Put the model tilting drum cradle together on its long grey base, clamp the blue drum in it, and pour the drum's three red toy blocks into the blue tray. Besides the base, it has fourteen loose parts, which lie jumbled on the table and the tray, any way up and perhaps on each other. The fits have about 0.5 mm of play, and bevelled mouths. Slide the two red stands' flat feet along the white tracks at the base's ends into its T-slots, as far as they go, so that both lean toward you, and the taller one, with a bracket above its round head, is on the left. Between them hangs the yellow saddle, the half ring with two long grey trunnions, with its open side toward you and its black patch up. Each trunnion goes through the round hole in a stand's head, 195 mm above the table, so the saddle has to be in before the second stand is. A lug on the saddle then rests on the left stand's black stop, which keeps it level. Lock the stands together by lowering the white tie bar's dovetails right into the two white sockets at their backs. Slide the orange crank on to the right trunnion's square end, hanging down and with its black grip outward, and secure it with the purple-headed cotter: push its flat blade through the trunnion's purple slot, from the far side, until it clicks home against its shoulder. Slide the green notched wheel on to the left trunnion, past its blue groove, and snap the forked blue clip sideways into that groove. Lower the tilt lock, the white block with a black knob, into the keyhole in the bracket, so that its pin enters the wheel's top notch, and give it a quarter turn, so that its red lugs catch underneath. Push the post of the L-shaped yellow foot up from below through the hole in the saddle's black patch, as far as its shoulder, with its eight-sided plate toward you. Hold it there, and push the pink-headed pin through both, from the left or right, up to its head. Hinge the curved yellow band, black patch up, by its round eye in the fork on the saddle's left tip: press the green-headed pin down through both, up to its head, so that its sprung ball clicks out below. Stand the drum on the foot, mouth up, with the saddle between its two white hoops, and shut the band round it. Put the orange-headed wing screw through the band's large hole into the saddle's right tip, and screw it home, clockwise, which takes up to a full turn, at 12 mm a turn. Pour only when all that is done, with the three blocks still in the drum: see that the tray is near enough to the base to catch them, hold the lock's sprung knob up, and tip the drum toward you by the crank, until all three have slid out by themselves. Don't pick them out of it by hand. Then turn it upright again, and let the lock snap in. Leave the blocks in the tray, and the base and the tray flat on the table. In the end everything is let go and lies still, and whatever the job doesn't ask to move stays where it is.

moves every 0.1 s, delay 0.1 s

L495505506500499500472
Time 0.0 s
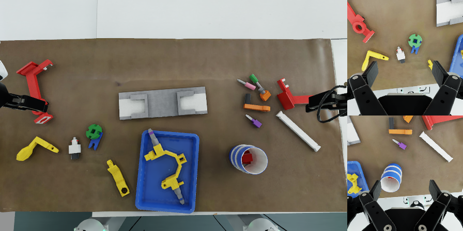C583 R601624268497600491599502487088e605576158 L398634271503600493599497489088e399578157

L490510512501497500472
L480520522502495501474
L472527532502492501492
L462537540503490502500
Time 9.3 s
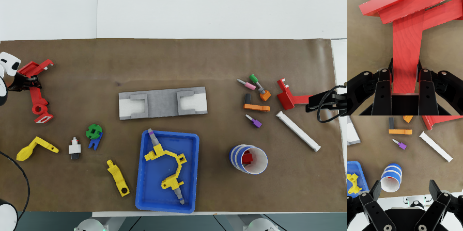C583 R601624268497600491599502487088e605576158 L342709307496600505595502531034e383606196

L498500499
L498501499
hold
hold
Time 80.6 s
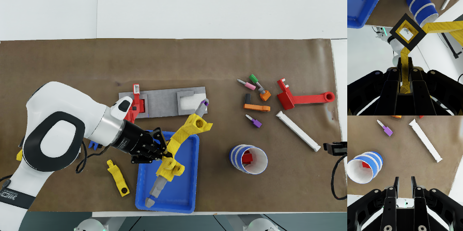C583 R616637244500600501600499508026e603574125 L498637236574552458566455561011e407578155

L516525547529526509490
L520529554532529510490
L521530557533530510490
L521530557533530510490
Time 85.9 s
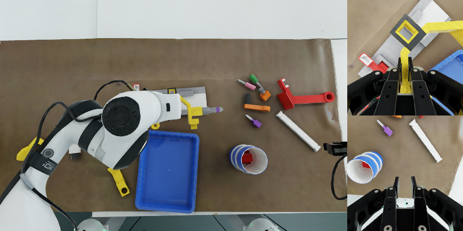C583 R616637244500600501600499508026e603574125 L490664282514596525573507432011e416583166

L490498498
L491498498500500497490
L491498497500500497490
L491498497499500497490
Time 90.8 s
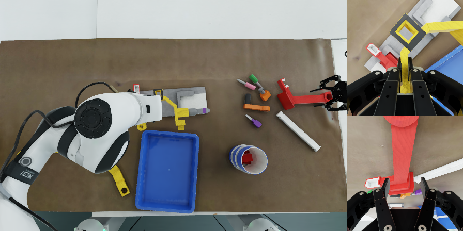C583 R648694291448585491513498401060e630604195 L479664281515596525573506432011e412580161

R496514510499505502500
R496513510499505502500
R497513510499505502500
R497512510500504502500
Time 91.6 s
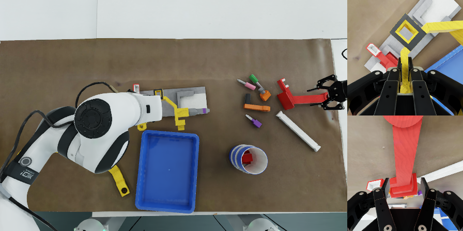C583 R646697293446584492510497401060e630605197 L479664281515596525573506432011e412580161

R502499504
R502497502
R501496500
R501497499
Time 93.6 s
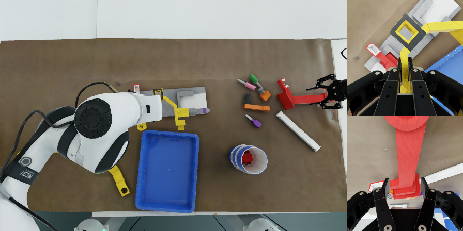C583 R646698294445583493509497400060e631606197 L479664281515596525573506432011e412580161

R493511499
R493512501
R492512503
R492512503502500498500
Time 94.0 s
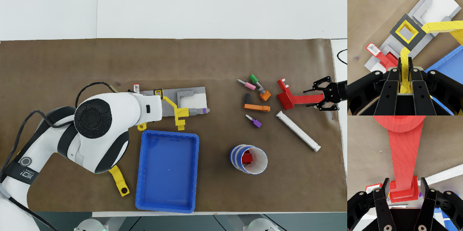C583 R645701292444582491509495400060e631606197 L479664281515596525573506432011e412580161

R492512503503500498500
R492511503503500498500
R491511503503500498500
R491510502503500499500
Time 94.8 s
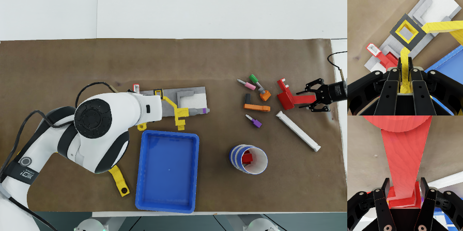C583 R641706292444583491508495400060e630606198 L479664281515596525573506432011e412580161

R497504503503499498500
R497502503503499499500
R498502503503499499500
R498502503503499499500
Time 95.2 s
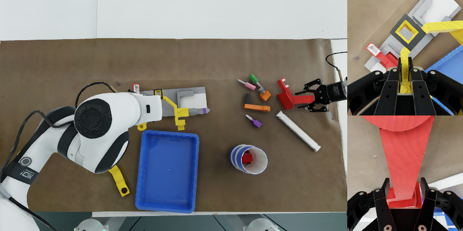C583 R640707292444583491508495400060e629606198 L479664281515596525573506432011e412580161

R499502503503499499500
R499501502503499499500
hold
hold
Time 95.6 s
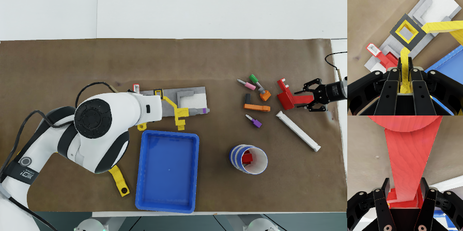C583 R640708293445583493508497400060e629606198 L479664281515596525573506432011e412580161

R500497499
R500497498
R501497498
R501499499
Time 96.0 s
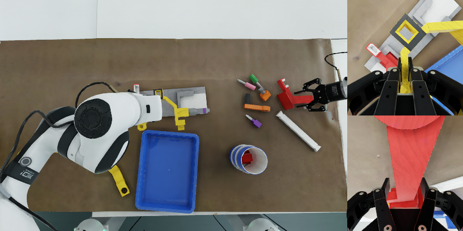C583 R640708293445583493509497400060e629606198 L479664281515596525573506432011e412580161

hold
hold
hold
hold
R500501501500500500460
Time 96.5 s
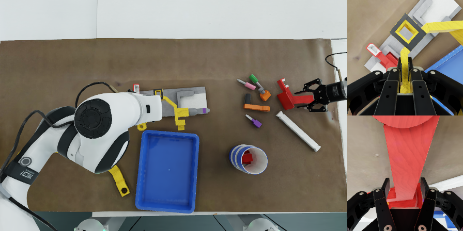C583 R640707293445583493509497400060e629605198 L479664281515596525573506432011e412580161

R500501501500500500460
R500501501500500500460
R500501501500500500460
R500500500500500500466
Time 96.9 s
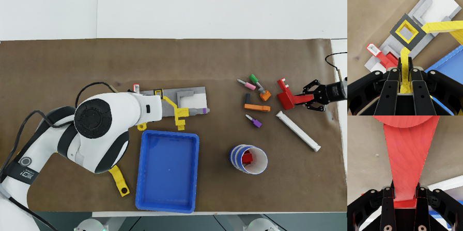C583 R640708293445583493509498400035e629605198 L479664281515596525573506432011e412580161

R500500500500500500466
R500500500500500500466
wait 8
R500495500
R500489500
R500481500
R500473500
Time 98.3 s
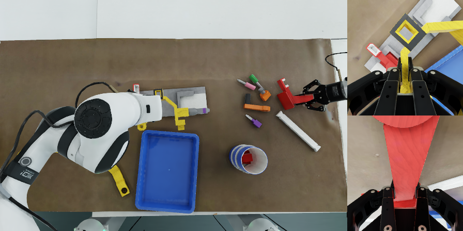C583 R640707293445583493509498400035e628605197 L479664281515596525573507432011e412580161

R499459497
R498449494499500499490
R499442496500501494490
R499441498500503488490
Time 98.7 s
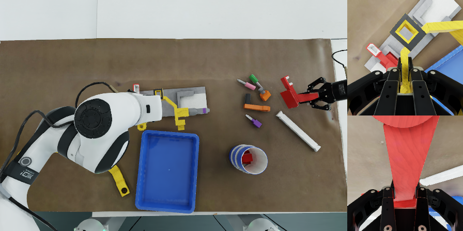C583 R640699293446584495509500400035e627602195 L479664281515596525573507432011e412580161

R500447506502505478490
R502455512503506471490
R504464521506507463490
R505470526508508458490
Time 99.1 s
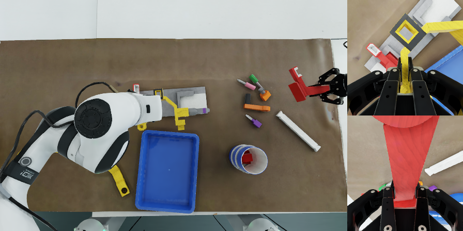C583 R640683299463593502506505400035e621594189 L479664281515596525573507432011e412580161

R507477530509509455490
R507482532510509454490
R509488534511509454490
R511492537513509455490
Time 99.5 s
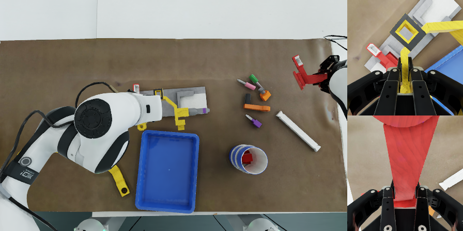C583 R641677309508599513502513401035e610590185 L479664281515596525573507432011e412580161

R512497539513508455490
R514502543514508455490
R514509545513507457490
R513514547513507459490
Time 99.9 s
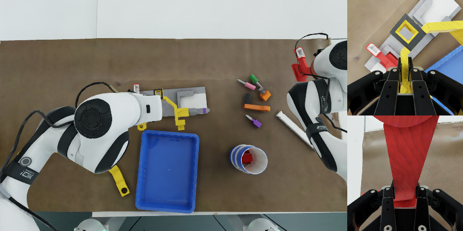C583 R642677317551583521503523403035e600592188 L479664281515596525573507432011e412580161

R512517547512506463490
R512517548512504466490
R511517542510503473490
R510516534509503479490
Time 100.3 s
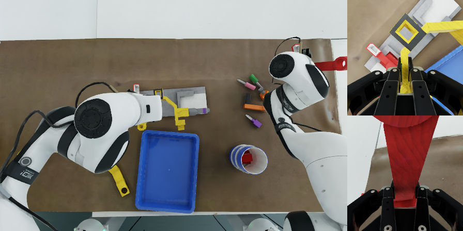C583 R643687324575562524507529405035e589603197 L479664281515596525573507432011e412580161

R508510527507502484490
R507505522506501488490
R506498518506501490490
R505495516505501492490
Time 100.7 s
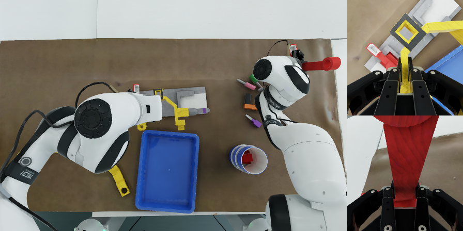C583 R645695328581554525508531405035e585612203 L479664281515596525573507432011e412580161

R504493515505501492490
R504494515505501493490
R504493515505501493490
R504492514505500493490
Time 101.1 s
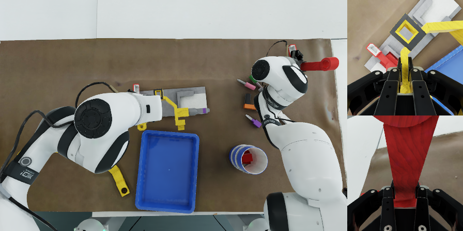C583 R645696329581553525508531405035e585614204 L479664281515596525573507432011e412580161

R504492514505500493490
R504492514505500493490
R504492514505500493490
R504492514505500493490
R503493513504501494490
R502494510503501496490
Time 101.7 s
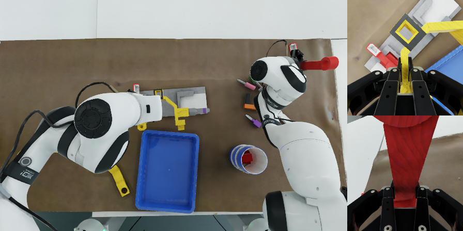C583 R645696330583550526510533406035e585615204 L479664281515596525573507432011e412580161

R501496507502500497490
R502497504
R502498500
R502499498
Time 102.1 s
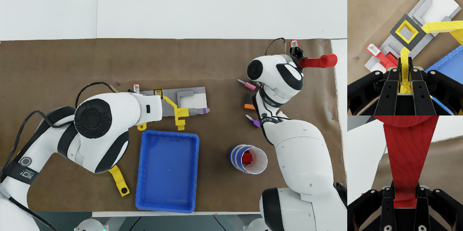C583 R645695333585546527511535407035e584617206 L479664281515596525573507432011e412580161

R501499498
R500500498
R499500498
R499500498
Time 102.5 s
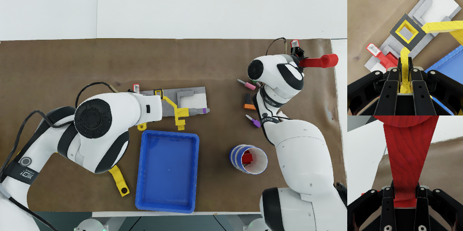C583 R646694333585546527511535407035e584617206 L479664281515596525573507432011e412580161

R499500498
R499500498
R499500498
R499500498
R499500498
R499500498
R499500498
R499500498
R499500498
R499501498
R500501498
R500501498
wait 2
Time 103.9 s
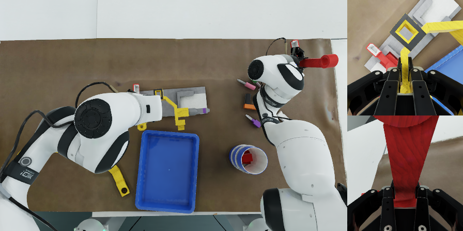C583 R646694332584546527510535407035e584617205 L479664281515596525573507432011e412580161

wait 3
R501502501500500501490
R501504500499500502490
R502505500499499503490
R502506500499499503490
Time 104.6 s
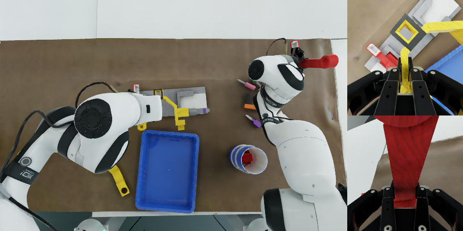C583 R646695332584547527510535407035e585617205 L479664281515596525573507432011e412580161

R501507500
R500507500
R499507501
R499508501
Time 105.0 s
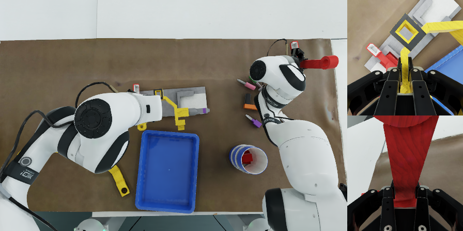C583 R646696332583548527510535407035e585616205 L479664281515596525573507432011e412580161

R499506502
R500505502
R500504502
R500504502
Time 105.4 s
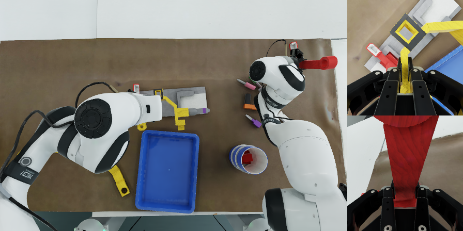C583 R646697332583549527510535407035e585616205 L479664281515596525573507432011e412580161

R500504502
R500504502
R500504502
R500504502
R500504502
R500504502
R500504501
R500504501
R500502500500500500524
R500500499500500500524
R500500499500500500524
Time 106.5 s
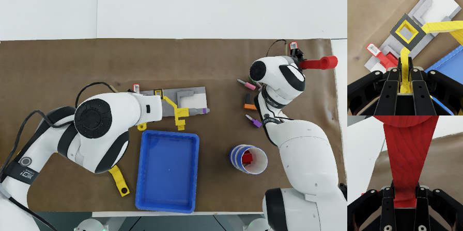C583 R646697332583549527510535407038e585616205 L479664281515596525573507432011e412580161

R500500499500501500517
R501499498
R501499498
R501499498
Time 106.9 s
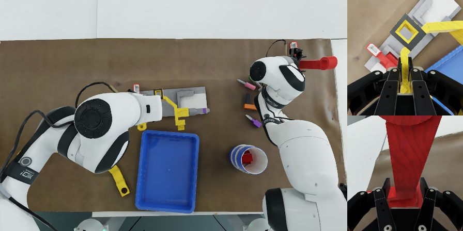C583 R646697332583549528511535407058e585616205 L479664281515596525573507432011e412580161

R501499498
R501499498
R501498499
R501498499
hold
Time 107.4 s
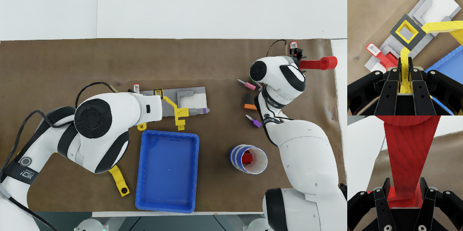C583 R646698332582550527510535407058e586616205 L479664281515596525573507432011e412580161

hold
hold
hold
hold
hold
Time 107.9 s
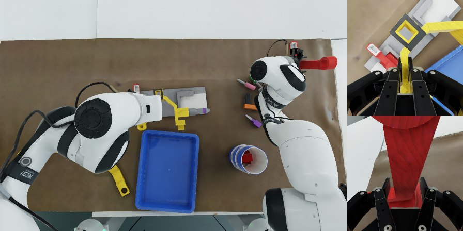C583 R646697332583549527510535407058e585616205 L479664281515596525573507432011e412580161

hold
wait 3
R494497499
R488493497
R482489495
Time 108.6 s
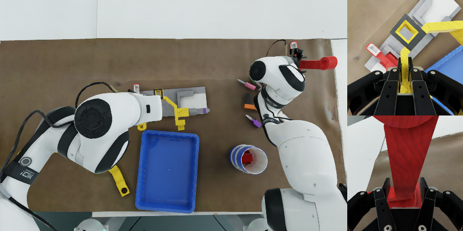C583 R646697331583549527510535407058e585616205 L479664281515596525573507432011e412580161

R478486493
R475482489
R473479486
R475476477499500503500
